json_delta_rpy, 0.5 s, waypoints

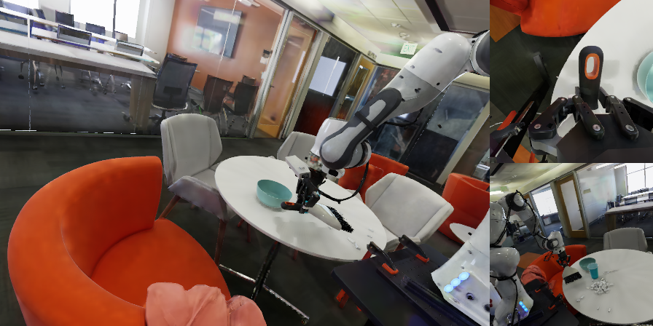R 457 185 126, -2 0 -100, 95 -32 -2, 36. Camera -75 892 558, 75 -56 -37, -48 -83 30

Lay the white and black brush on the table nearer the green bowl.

{"arm": {"position": {"x": 19.0, "y": 0.1, "z": -97.7}, "rotation": {"roll": -0.2, "pitch": -1.0, "yaw": -0.5}, "grip": 0.00}}
